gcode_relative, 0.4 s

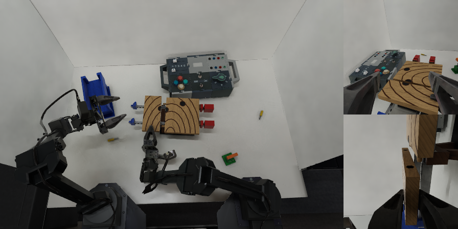R 296 116 120, 100 -8 0, 0 1 -100, 16. L 338 221 265, 34 -94 0, -93 -34 -13, 67. Camera -20 32 1017, 39 -1 -92, -4 -100 -1

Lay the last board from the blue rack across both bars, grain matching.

T1 G91 G1 X0.7 Y-0.6 Z-4.7 A0.0 B0.0 C0.0 S0.0
T2 G91 G1 X0.0 Y0.0 Z0.0 A0.0 B0.0 C0.0 S67.2
